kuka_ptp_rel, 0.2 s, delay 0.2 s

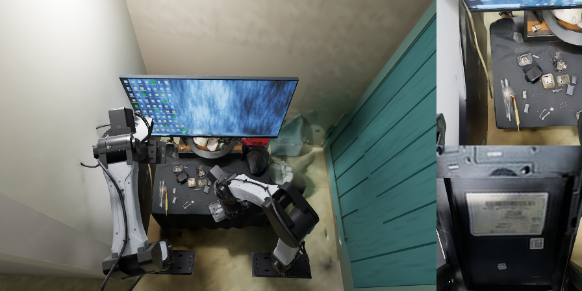R joints 43 101 56 -44 0 107, 211 -15 18, 0 1 -100, -90 -44 -1, 78. L joints 14 77 99 -83 7 12, 282 257 322, 49 0 -87, 0 -100 0, 98. Camera -97 37 982, 53 -1 -85, 2 -100 2

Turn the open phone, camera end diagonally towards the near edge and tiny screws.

R: PTP_REL {A1 -0.05, A2 -0.27, A3 0.07, A4 0.26, A5 -0.46, A6 -0.09}
R: GRIP(69.5)
